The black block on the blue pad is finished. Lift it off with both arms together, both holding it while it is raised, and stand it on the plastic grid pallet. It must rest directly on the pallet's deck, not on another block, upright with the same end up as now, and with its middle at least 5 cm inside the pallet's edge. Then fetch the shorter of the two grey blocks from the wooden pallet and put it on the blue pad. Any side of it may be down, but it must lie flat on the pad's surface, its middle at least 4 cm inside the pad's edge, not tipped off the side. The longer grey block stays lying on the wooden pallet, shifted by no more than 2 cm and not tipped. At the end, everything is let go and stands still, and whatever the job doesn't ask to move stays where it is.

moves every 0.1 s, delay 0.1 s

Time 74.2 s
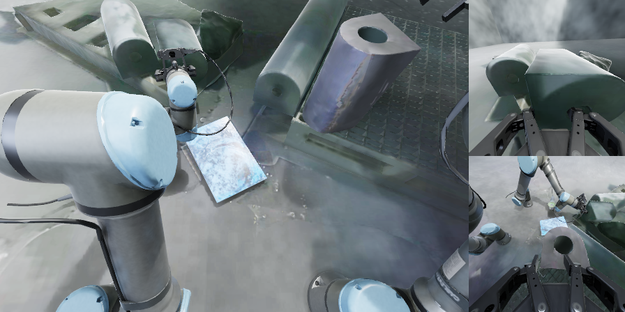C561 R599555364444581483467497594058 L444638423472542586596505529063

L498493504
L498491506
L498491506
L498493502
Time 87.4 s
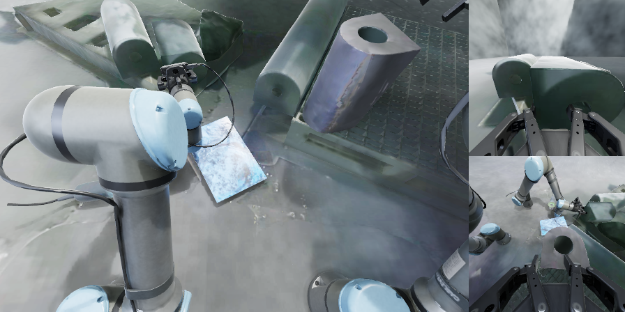C561 R599555364444581483467497594058 L444639422469524592595501532061

L500495500
L499494500
L499493500
L499492500
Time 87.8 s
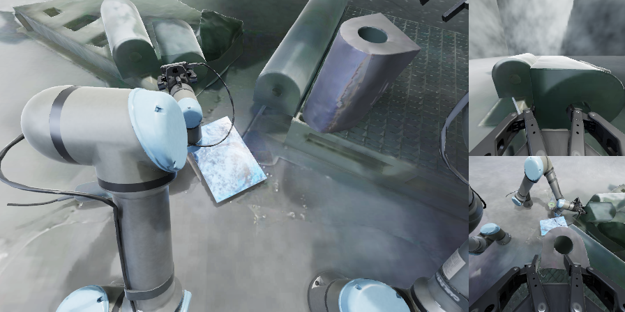C561 R599555364444581483467497594058 L444639422469524592595501532061

L499491501
L499489501500500500490
L499488502
L499487502499500500490
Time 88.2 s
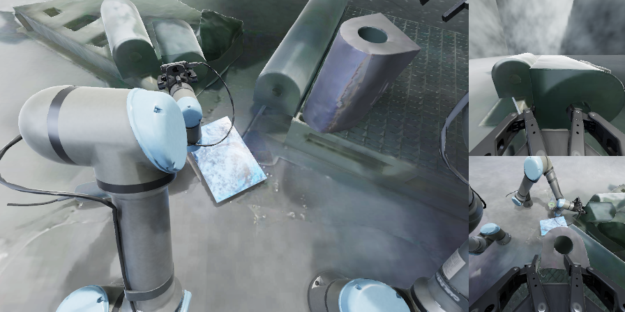C561 R599555364444581483467497594058 L444639422469526591595502532061

L499487503
L499486503499500499490
L499486503
L499486503499500499490
